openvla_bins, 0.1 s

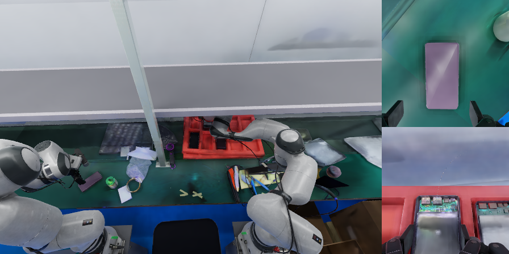R 129 -59 1379, 5 10 99, 100 5 -5, 65. L -647 300 1070, 1 62 79, 69 56 -45, 89. Camera 1104, -1 -62 -78

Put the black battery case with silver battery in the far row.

128 128 128 128 128 128 71 128 128 128 128 128 128 254
